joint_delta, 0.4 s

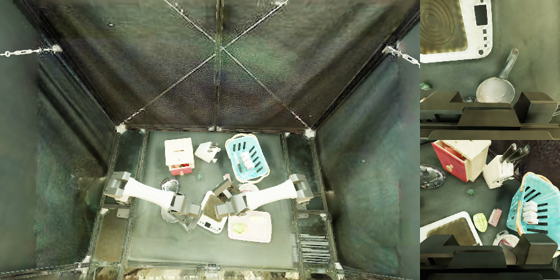R joints 8 112 94 -70 39 61, -6 -98 111, 61 17 -77, 57 -77 28, 49. L joints -9 104 79 -68 0 18, -56 188 80, 1 3 -100, -85 53 1, 43. Camera -238 15 1235, 43 0 -90, 0 -100 0

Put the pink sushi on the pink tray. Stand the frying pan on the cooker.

R426614633408490574499 L442540573478500532504
